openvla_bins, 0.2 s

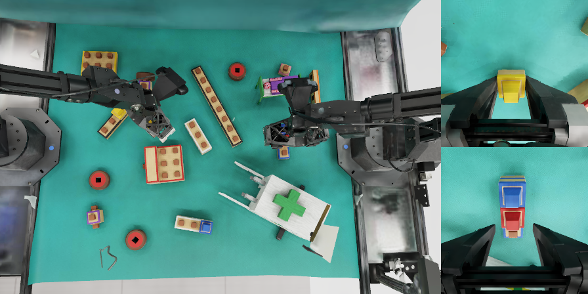R 178 -16 797, -3 20 98, 100 -7 5, 48. L -191 -65 829, -5 19 98, 73 67 -9, 30. Camera 826, 5 -18 -98

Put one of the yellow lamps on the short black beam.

128 128 128 128 128 128 187 121 125 107 128 131 126 0
